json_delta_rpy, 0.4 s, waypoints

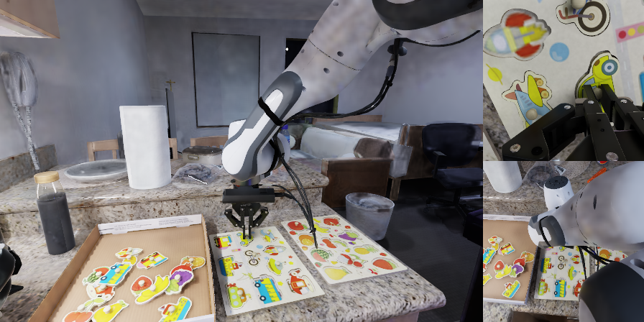R 577 122 21, 0 -2 -100, 45 90 -1, 12. Camera 10 421 413, 87 -43 -25, -44 -90 0

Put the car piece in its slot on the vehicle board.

{"arm": {"position": {"x": -1.3, "y": -0.1, "z": 0.0}, "rotation": {"roll": -0.1, "pitch": 0.2, "yaw": 0.0}, "grip": 0.30}}
